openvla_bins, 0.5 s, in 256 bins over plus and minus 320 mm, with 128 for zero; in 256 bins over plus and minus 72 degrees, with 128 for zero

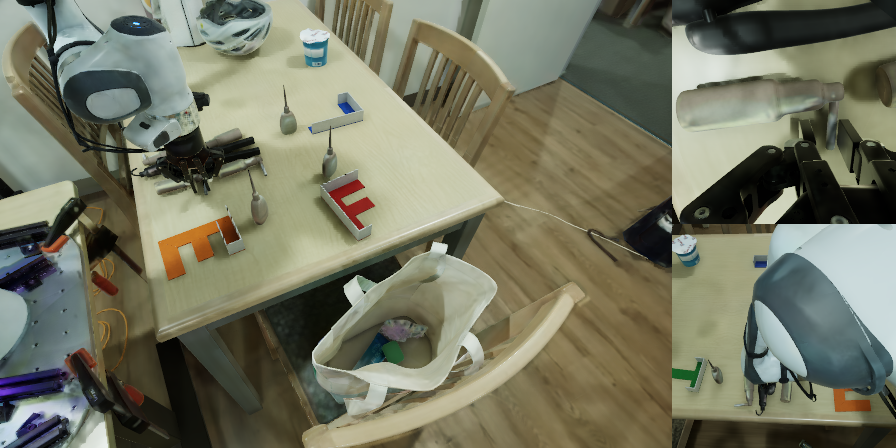R -301 -86 792, -3 60 80, 97 -19 18, 24. Camera 584, 0 -63 -78

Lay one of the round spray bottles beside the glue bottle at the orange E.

128 128 128 128 128 128 20
